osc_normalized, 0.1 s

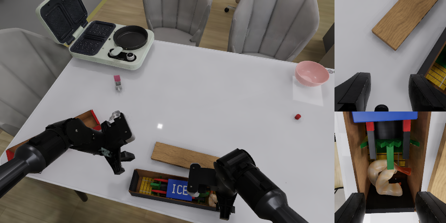R 263 -122 79, 1 -9 -100, 100 4 1, 51. L 318 169 120, 29 -41 -86, -83 -56 -1, 36. Camera 105 -3 695, 54 12 -83, 22 -97 0

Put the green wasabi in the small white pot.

[0.000, 0.000, 0.000, 0.000, 0.000, 0.000, -0.25, 0.000, 0.000, 0.000, 0.000, 0.000, 0.000, 0.27]
